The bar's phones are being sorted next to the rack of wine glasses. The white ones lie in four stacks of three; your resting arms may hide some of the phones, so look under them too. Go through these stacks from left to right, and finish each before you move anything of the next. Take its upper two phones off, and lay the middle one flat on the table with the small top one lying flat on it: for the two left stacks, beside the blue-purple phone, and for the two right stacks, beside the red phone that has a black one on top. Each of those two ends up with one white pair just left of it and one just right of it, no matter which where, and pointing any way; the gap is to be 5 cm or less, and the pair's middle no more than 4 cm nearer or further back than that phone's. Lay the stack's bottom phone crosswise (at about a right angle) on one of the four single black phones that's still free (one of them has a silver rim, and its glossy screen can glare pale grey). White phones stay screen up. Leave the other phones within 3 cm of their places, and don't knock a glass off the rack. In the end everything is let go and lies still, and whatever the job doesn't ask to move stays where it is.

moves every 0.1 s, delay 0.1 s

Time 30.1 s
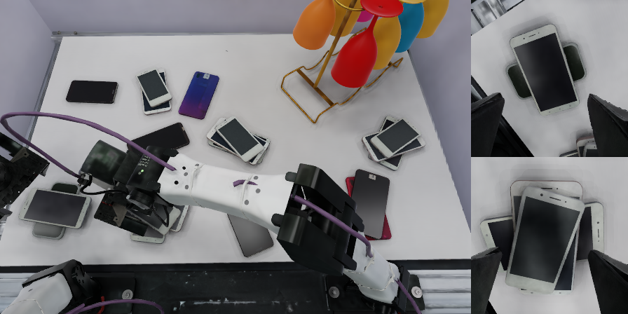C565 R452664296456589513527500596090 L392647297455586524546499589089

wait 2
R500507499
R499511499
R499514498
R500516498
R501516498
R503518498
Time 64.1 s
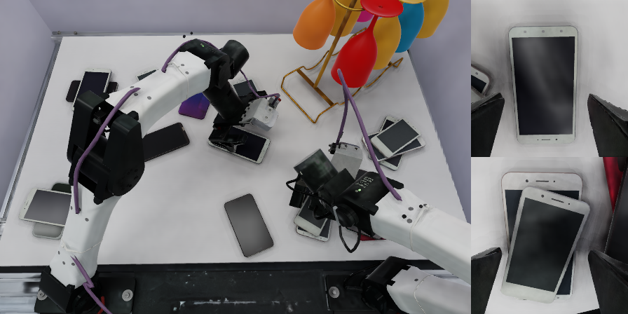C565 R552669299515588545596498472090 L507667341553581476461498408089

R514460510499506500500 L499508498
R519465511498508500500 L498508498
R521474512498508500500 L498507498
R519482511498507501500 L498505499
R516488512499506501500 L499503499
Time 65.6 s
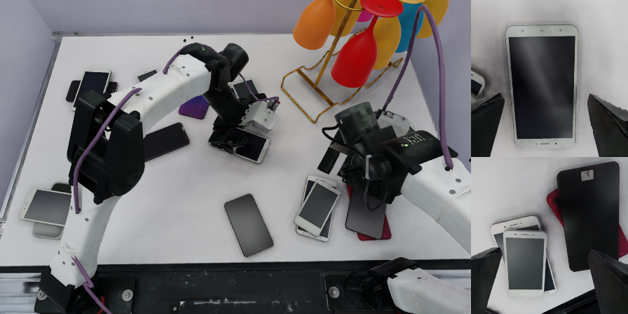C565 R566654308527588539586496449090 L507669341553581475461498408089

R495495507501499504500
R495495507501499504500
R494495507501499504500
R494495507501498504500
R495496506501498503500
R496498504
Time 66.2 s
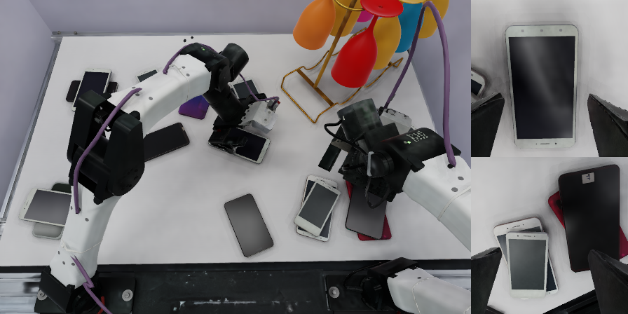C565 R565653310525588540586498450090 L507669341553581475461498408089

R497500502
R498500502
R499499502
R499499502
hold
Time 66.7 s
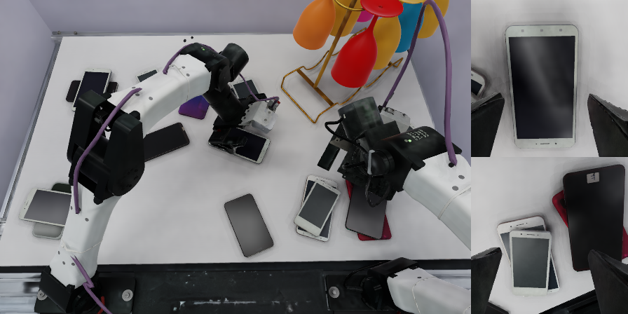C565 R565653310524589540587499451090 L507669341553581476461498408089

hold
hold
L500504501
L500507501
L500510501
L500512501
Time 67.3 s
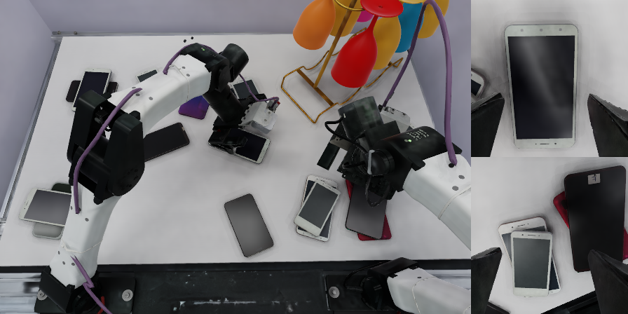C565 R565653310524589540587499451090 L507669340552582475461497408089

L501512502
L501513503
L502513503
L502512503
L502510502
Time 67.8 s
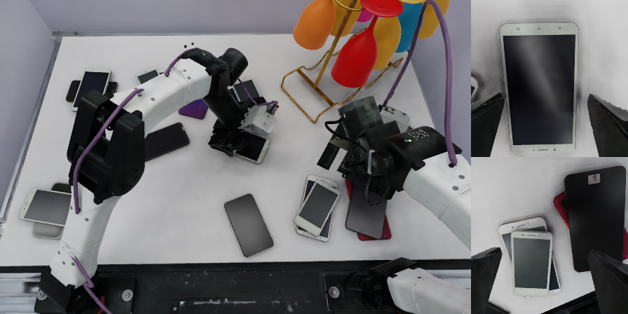C565 R565653310524588540587499451090 L506672340552582475461497408089

L501508502
L501508501
L500508501
L501508500
L500508500
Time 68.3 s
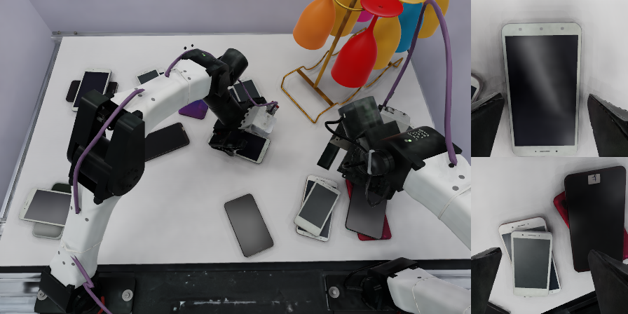C565 R565653310524588540587499451090 L507672341553581476461499408089

L500508500
L499507500
L500506500
L500504499
hold
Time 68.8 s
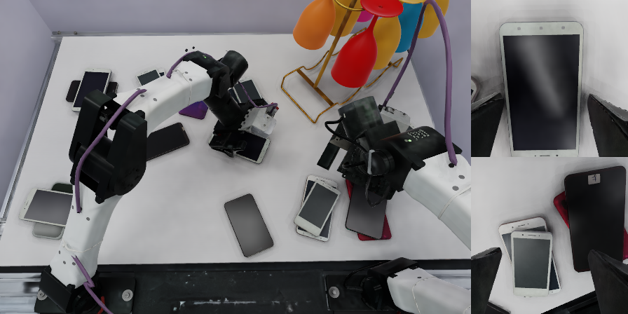C565 R565653310524588540587499451090 L507675341552582475461497408089

hold
L500498501
L500498500
L500498500
L501498500
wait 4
L500498501501499499460
L500498501501499500460
L500498500501499500460
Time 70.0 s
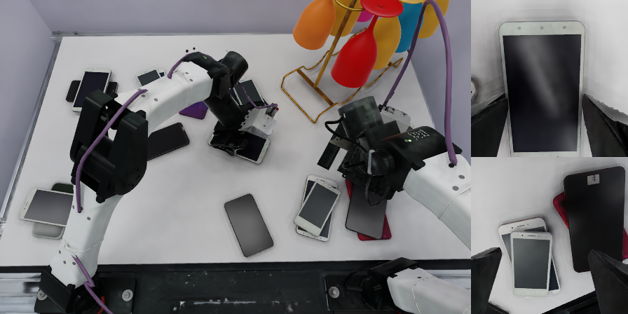C565 R565653310524588540587499451090 L507675341552582476461498408078

L500498500500500500460
L500499500500499500460
R503501502500502500500 L499491501
R506501504500503500500 L500483500
R511501508500506500500 L500468499
R516501512500508500500 L501453499
R513501511500507500500 L502455500
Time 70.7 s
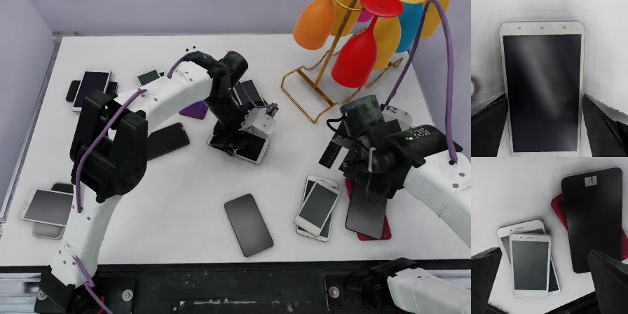C565 R567653312526589539585498447090 L506672341551582475461497408078

R515501513500507500500 L503453489501494498490
R517501515501508501500 L502455475500490499490
R523501518501510501500 L502450466500486499490
R518501515501508501500 L509449475503487497490
R519501516501508500500 L514455475505485495490
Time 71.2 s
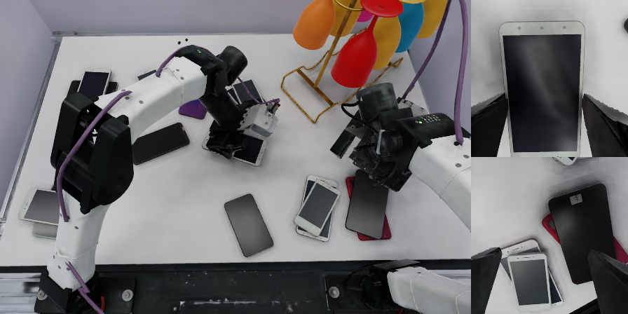C565 R573653316530589535578498438090 L504664333551583477468493405078

R521502518501509500500 L513468472505482495490
R527502522500512500500 L509481464503478497490
R530503523500513500500 L512482463503477497490
R530503523501514500500 L518478468505475495490
R529503522501514500500 L519478471506474494490
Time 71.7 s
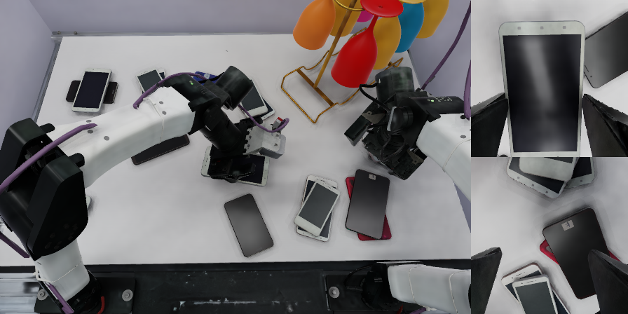C565 R582654324535589530569498428090 L505659316552585487486493401078

R529503522501515500500 L518480472506473494490
R530503523501515500500 L517482471505473494490
R530504522501515500500 L517485471505473494490
R531505520501515500500 L517488471505473493490
R531507520501515500500 L516496474505473493490
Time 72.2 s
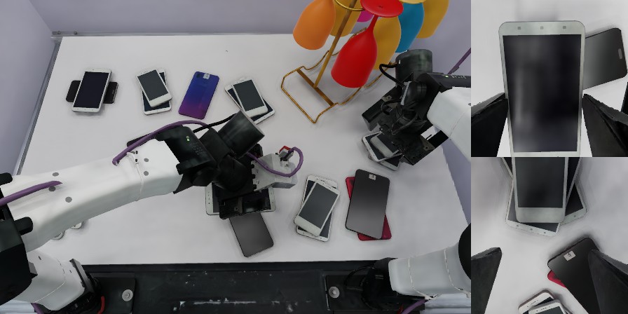C565 R593655333539589524555498416090 L507658298551586502511496401078

R530507519501515500500 L516502477505474493490
R522506513501512500500 L516498491505479492490
R519507510500511500500 L516502500505483492490
R517507508500509500500 L517502507505487491490
R517508508500509500500 L516504508505489491490
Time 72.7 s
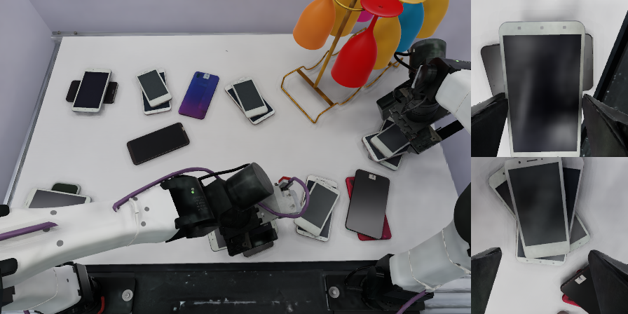C565 R601657340543588519542499409090 L508664286548587513530497405078

R515511504499508500500 L515506509505492492490
R511511501499506500500 L516505508504495492490
R508510501499504500500 L516504509504497493490
R507508501500503500500 L516503509504497494490
R506508501 L515503508504497495490
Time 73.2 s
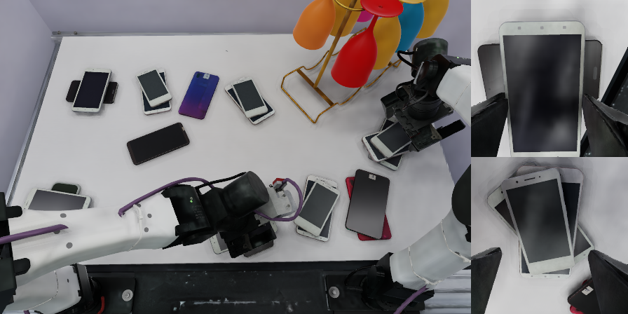C565 R605660342544589515536498407090 L508669287550585517536498407078

R505508501 L514503508503498495490
R505510499 L513504507503498495490
R504511498 L513504507503498495490
R504513496 L513504507503498495490
R504513494 L512501507503498496490
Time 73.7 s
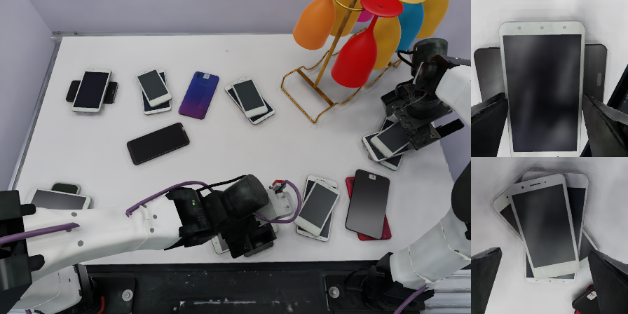C565 R605661344544588517536501407090 L509672287551584518536498407078

R503512493498502500500 L511501506502498497490
R503512492497502500500 L509500505502498497490
R503512490497502500500 L509500505502498498490
R502512490496502501500 L508500505502498498490
R502512490496502501500 L508500505502498498490
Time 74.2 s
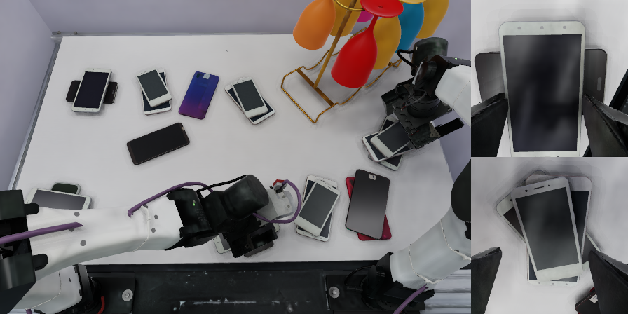C565 R606661345545588518535501406090 L510672287552583519537498407078

R502511490496502501500 L507500505502499498490
R501509492497501501500 L506499504
R500505495 L504499503
R500501498 L503499503
L503499502
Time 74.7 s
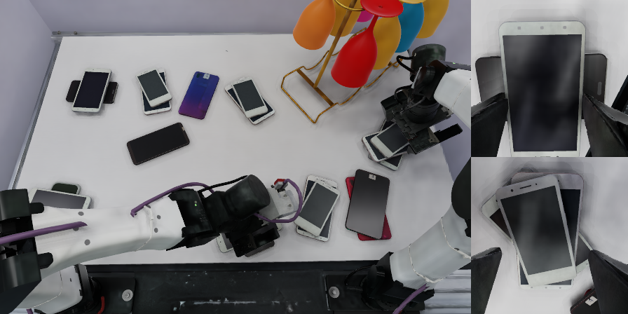C565 R606664342544589514534498406090 L511672288553582520537499407078

L502499502
L501499502
hold
hold
hold
L500496500500500500514
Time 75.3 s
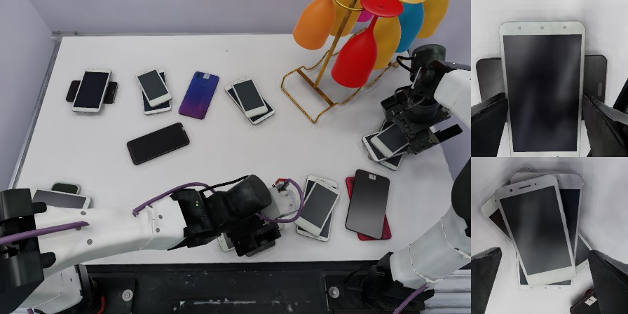C565 R606664342544589514534498406090 L512672288553582521538499407078

L500491500500500500512
R502504501500501500500 L500478500500500500512
R504508501 L500468498
R504509501 L498468496
R503514501 L495467495
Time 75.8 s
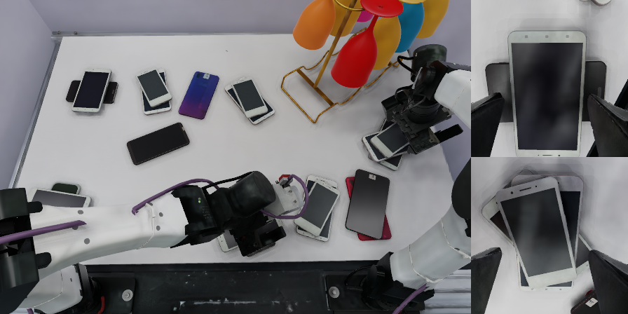C565 R607665343544588515533499405090 L514667290553582523539500408089

R501515501 L492469493
R500515501 L492471493
R500513501 L492474493
R500511502 L492477493
R500509502 L492480493
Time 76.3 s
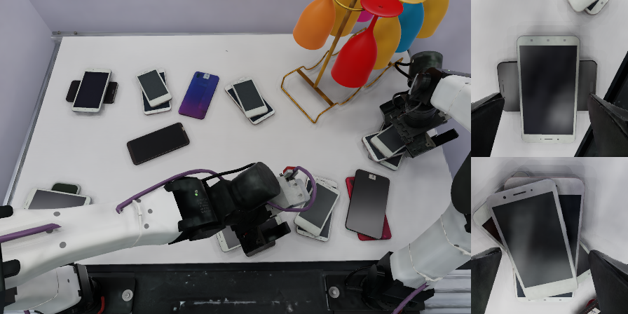C565 R607669342544589514532499405090 L514660290553582522539500408089

R500509501 L493480494
R500509501 L494479494
R500508500 L495480495
R500507501 L494481494
R500507500 L494482494
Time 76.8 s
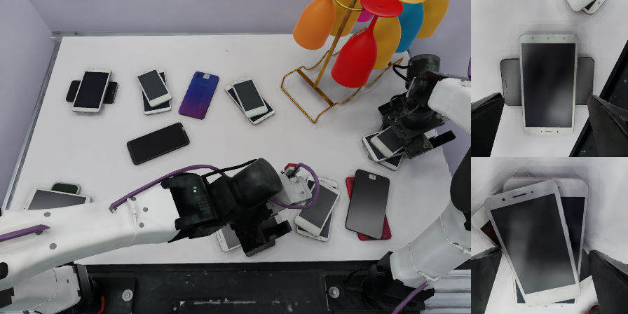C565 R607671343544588514532499405090 L513657290552582522539500408089

R500506500 L494484494
R500505500 L495485495
R500504499 L495486495
R500504500 L495487495
R500503500 L496487495
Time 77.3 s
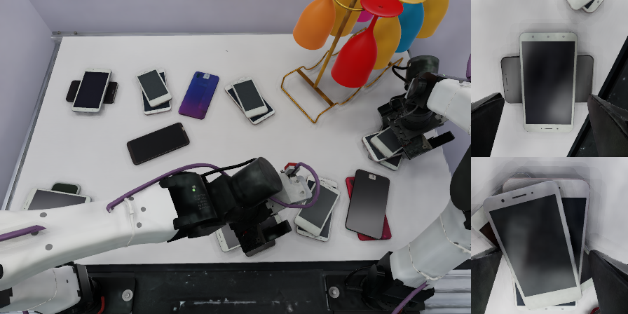C565 R607672343544588514532499405090 L513656290552583522539500408089

R500502500 L496486495
L497488496
L498492496
L499498497
L499503498
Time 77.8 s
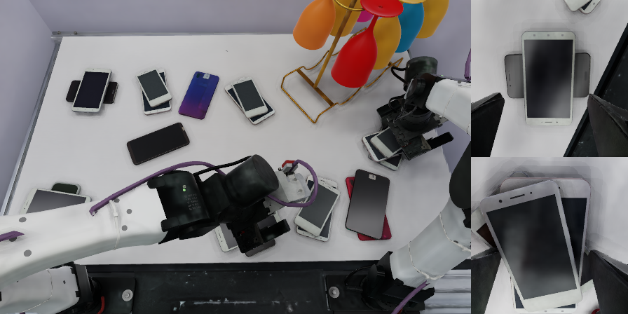C565 R607673343544589514532498405090 L512652289553581523538500408089

L500504499
L500503499
L501503499
L501503500
L500503500
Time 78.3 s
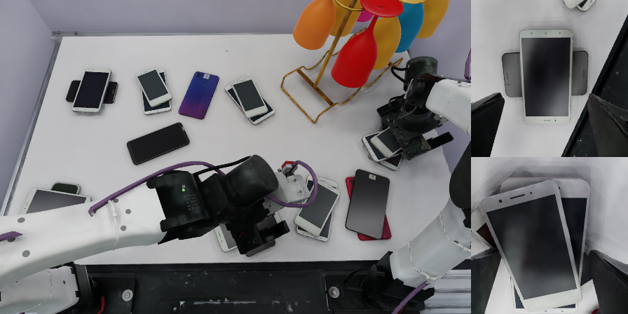C565 R607673343544589514532498405090 L512652288553582521538499407089

L500502501
L500502500
L500502500
L500502500
L500502501
L500502501
R500499500501500500460 L500502501
R500499500500500500460
R500499500500500500460
R499499500500500500460
R499499500500500500460
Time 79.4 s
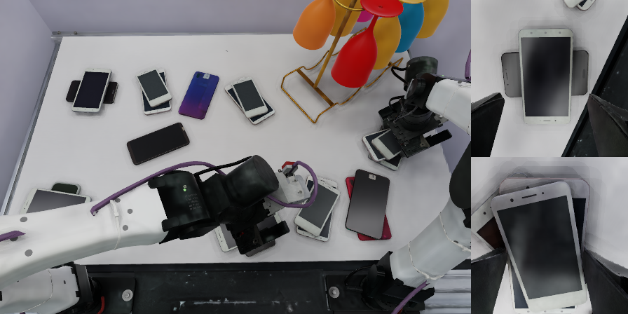C565 R607672343544589514532499405077 L512653288553582521538499407089

R499499500500500500460
R499492500
R499483500
R500469497500499500490
R500454496500498500490
R503446484503489499490
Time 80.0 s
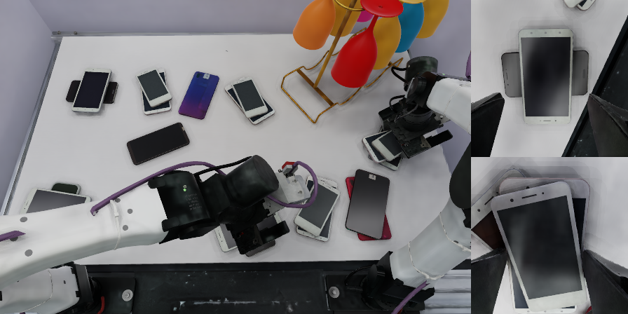C565 R607672341544589510532495405077 L512653288553582521538499407089

R507440474506481499490
R508450462506475499490
R507468455503472500490
R504487457501469500490
R502496462501467501490
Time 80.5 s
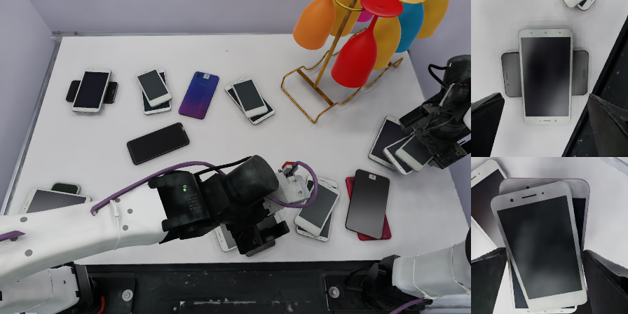C565 R611656324541589520551496414077 L512653288553582521538499407089

R502497466503466501490
R504494470506466500490
R504497473507466499490
R504502473507466499490
R502513478507468499490
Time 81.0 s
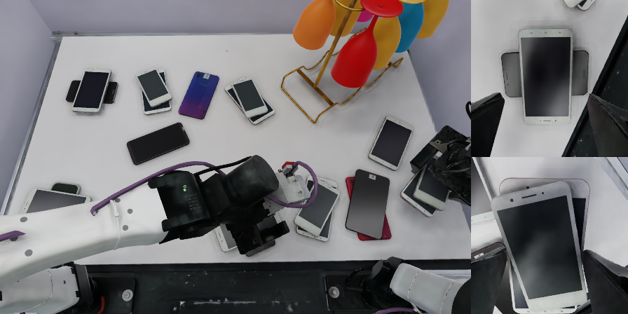C565 R613658305529591529575497434077 L512653288553582521538499407089

R502519486507471499490
R500516498508477499490
R501514509509482498490
R503511516510487497490
R504510517510490497490
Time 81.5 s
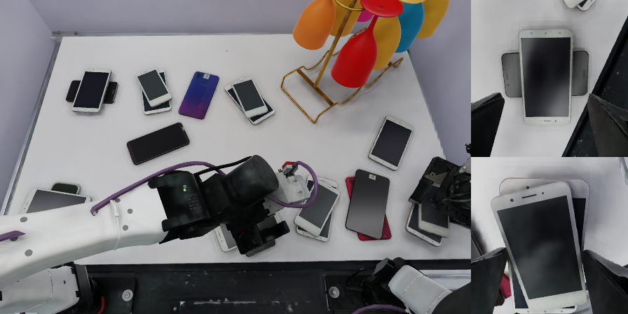C565 R613667296521592534587499450077 L512653288553582521538499407089

R503511515509493497490
R503510515508495498490
R503509514508495498490
R503504515507496499490
R503503515507496499490
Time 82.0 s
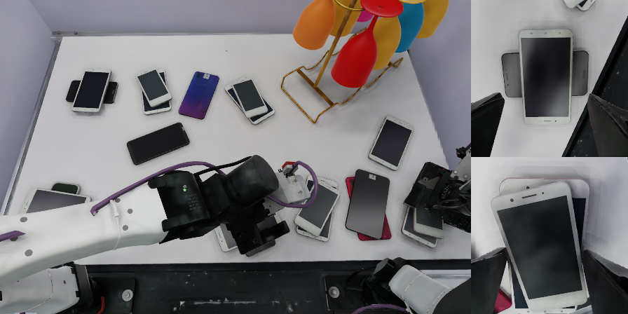C565 R614672296521591535588498453077 L512653288553582521538499407089

R503503514507496499490
R502504513507496499490
R501505512507496499490
R500505512507497500490
R501503513507497500490
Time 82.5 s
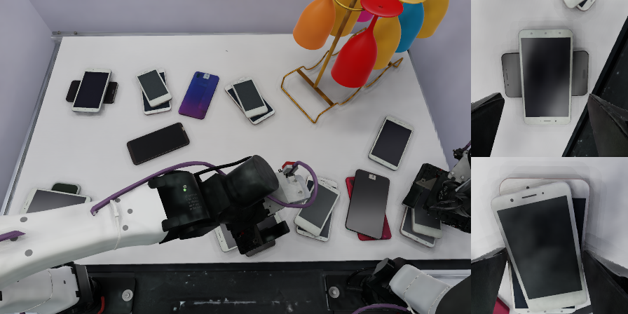C565 R614674297521591536588498453077 L512653288553582521538499407089

R501501512507497500490
R500500511506497500490
R499500510505497500490
R499500509505497500490
R499500509505497500490
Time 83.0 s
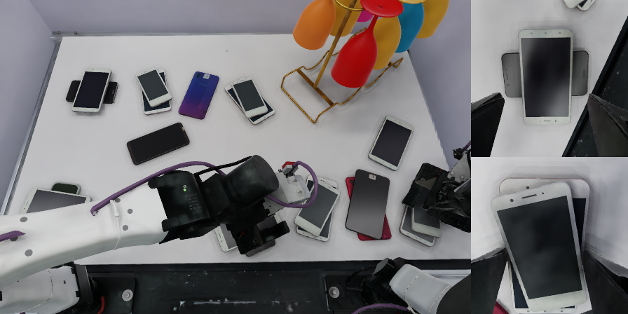C565 R614675298522590537588498453077 L512653288553582521538499407089

R499500509505497500490
R499499507504498501490
R500499505502498500490
R500498503
R501498502
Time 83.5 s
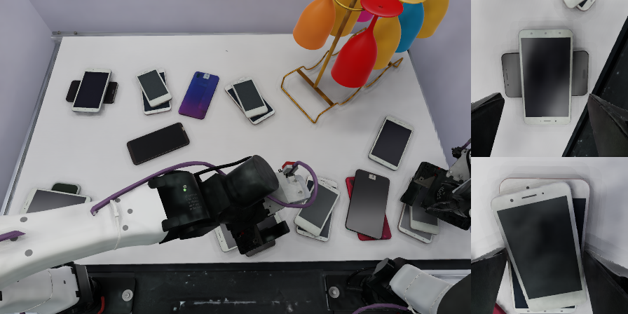C565 R614675299520589541589500455077 L512653288553582521538499407089

R501498501
R501498501
R501498501
R501498501
R501498501
R501498501
R501498501
R501498501
hold
R501496501500501500515 L492499500500496501500
R500494501500501500515 L484499501500493501500
R500485501501501500514 L471497502499488502500
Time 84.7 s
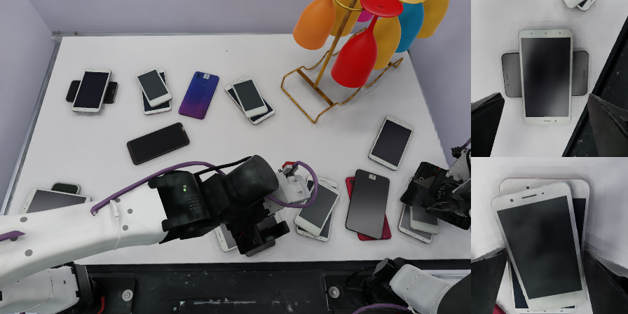C565 R614675300520589542590500456089 L512653288553582521538499407089

R499478499 L459495503498483503500
R497470497 L450491505498479503500
R495467495 L446490507498476504500
R491467502499501503500 L444494506497475505500
R488468509499502503500 L443498504496475506500
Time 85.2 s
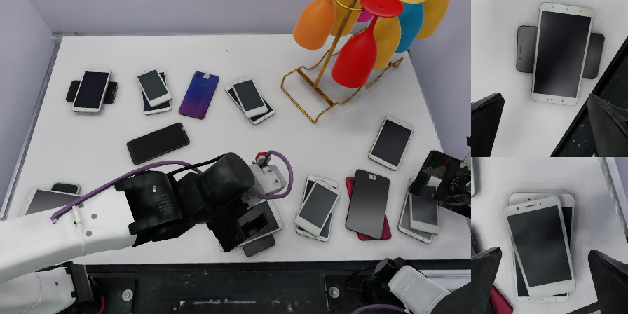C565 R617664302524586546590498456090 L500650290549583528552499415089

R486479509499502503500 L453502502496480506500
R487487517501504502500 L451502501496480506500
R489495522503506500500 L449501501496479506500
R490498532505507498500 L442500502495476506500
R494498541508509496500 L438498502495474506500
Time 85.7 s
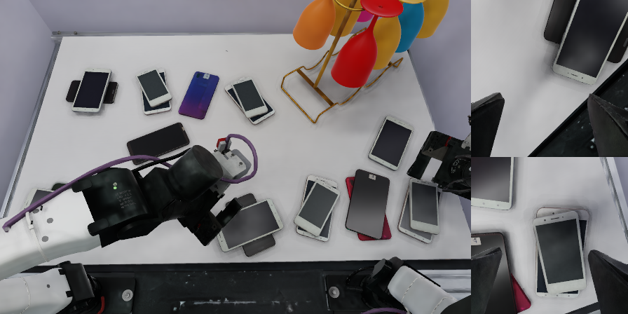C565 R612656311522584550591500459090 L486648292539585535569498428089

R499498546509510495500 L438498501495474506500
R502496548511511494500 L438501499494475507500
R503495549512511494500 L438502497494475507500
R504496550513511493500 L438503496493476507500
R503500550513511493500 L438502495493476507500
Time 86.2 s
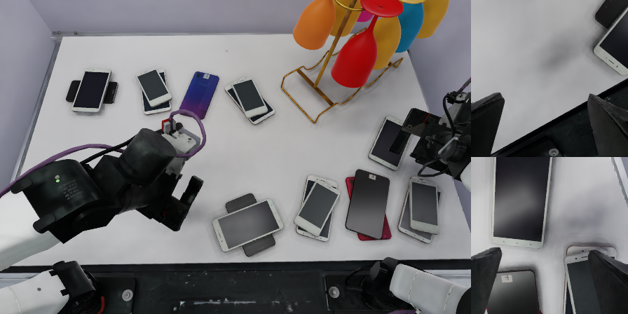C565 R607658329528577558590500457090 L465645295525587541588497453089

R504504550513511493500 L439502495493476506500
R505514541512510494500 L441502494492477506500
R507522533511510494500 L442502493491477505500
R509522520509509496500 L444502491491479504500
R507524508505508497500 L447500491491480503500
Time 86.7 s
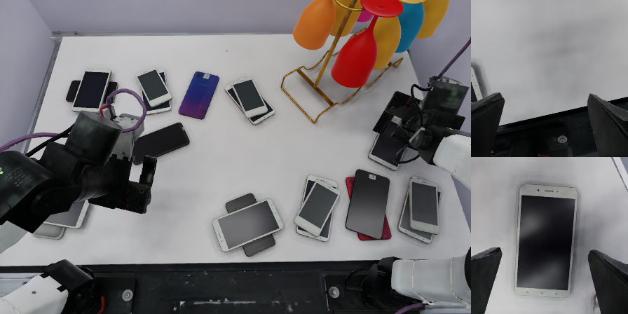C565 R606663343534569564588500453090 L446644298510590542598498481089

R506519498502507498500 L450497491492482502500
R504513495501506499500 L453496492493484502500
R503510493500505499500 L468495492495490501500
R502511492499504500500 L473495493495492501500
R501513490497504500500 L477496493495493500500
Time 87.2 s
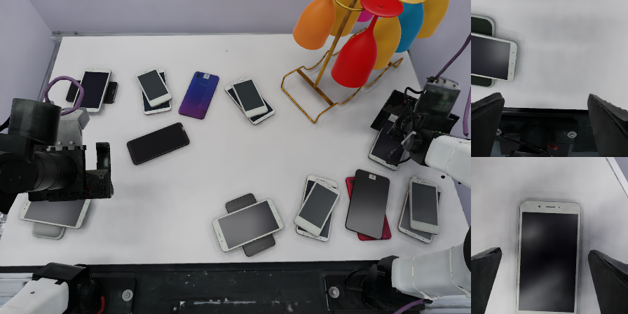C565 R607665347537564567587501451090 L427643298497593538600500508089

R501514489497504500500 L476496494495492500500
R501513490497504500500 L478496494495493500500
R501509493498503500500 L484497493495495500500
R501503497 L487497493496497500500
R500500500 L489497493496497499500
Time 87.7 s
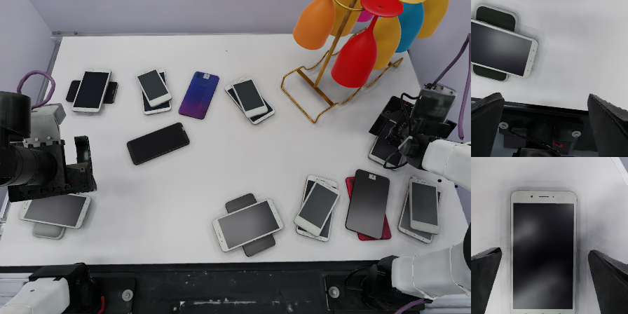C565 R607668344539566564586499448090 L419642299494594535598500518089

L490497493496497499500
L491497494496497499500
L492498494497497500500
L492498493497497500500
L494498493497498500500
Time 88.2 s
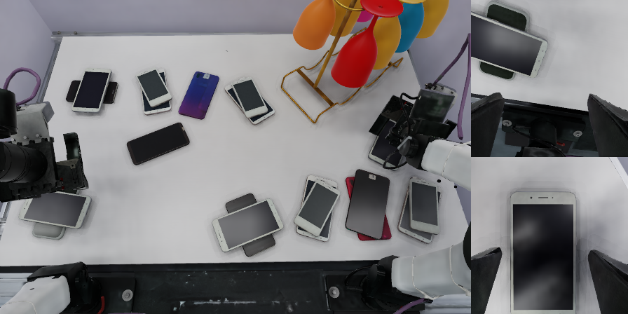C565 R607668344540566564585499448090 L415642299493594533597500523089

L496498493497498499500
L499498493
L500498493
L500498493
L500498493
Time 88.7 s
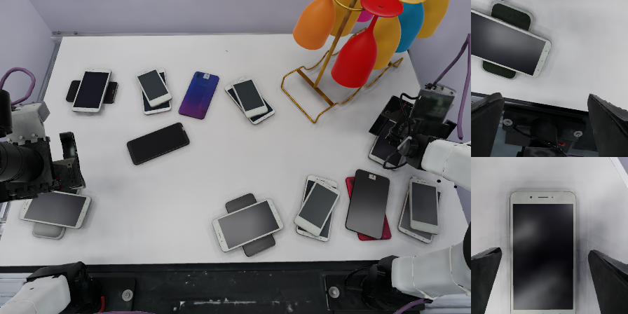C565 R607668344540566564585499448090 L414642299492594532597500524089

L500498494
L500499495
L500500497
hold
hold
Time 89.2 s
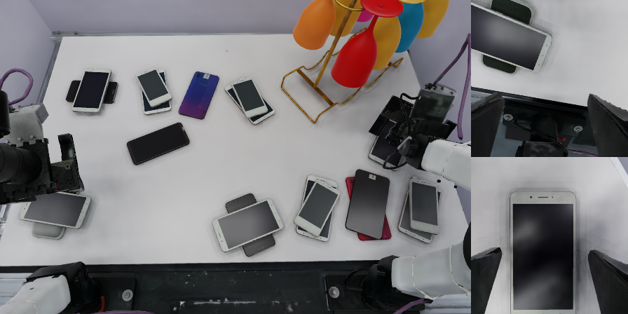C565 R607668344540566564585499448090 L414641297493595530597500525089

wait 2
R499504500
R498508501
R497511502
R497510502500499500500
R499509502
R501507503
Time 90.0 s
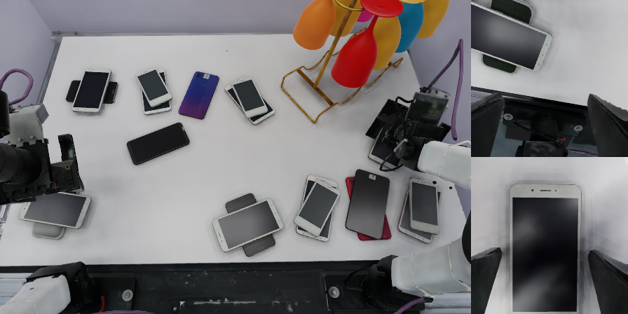C565 R606672343539567563586499448090 L414641297493595530597500525089

R501507504
R501507503
R501504503
R501501503
R501499503
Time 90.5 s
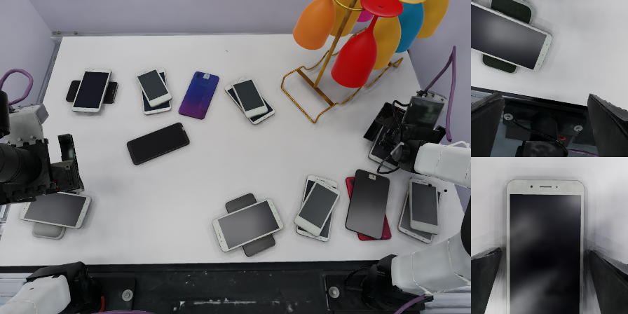C565 R606674344539567564586499448090 L414641297493595530597500525089

R501499502
hold
hold
hold
hold
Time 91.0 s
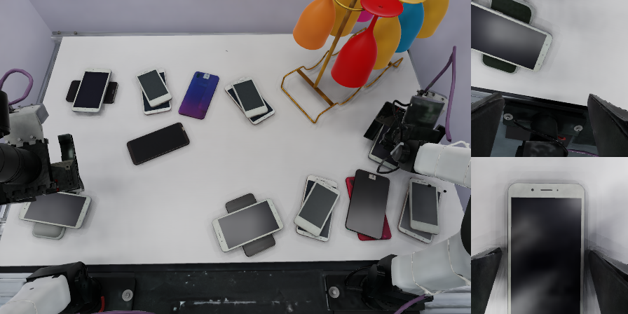C565 R606674344539566564586499448090 L414641297493595530597500525089

hold
R500500500500500500460
R500500500500500500460
R500500500500500500460
R500500500500500500460
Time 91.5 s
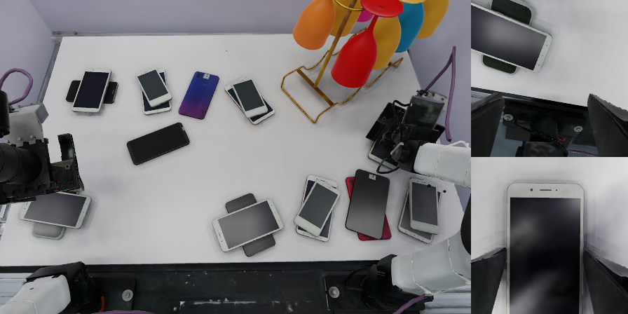C565 R606674344539566564586499448078 L414641297493595530597500525089

R500500500500500501460
hold
R500492500
R499485501
R498470500
R497455501
R483438500501496500490
R470424502504494499490
